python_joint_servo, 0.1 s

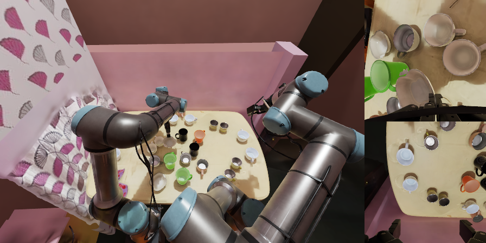R joints 44 -126 110 -95 -70 -42, 376 -318 416, 48 1 -88, 0 100 1, 88. L joints 70 -66 92 -89 -105 61, 490 138 108, -49 -10 -87, 85 18 -50, 4. Camera -129 47 932, 67 0 -74, -1 -100 -1
right.servo_j([0.765, -2.197, 1.921, -1.654, -1.214, -0.737])
right.gripper.move(0.088)
left.servo_j([1.223, -1.156, 1.605, -1.559, -1.838, 1.073])
left.gripper.move(0.004)

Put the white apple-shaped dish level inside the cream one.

left.servo_j([1.224, -1.161, 1.605, -1.558, -1.838, 1.070])
left.gripper.move(0.000)
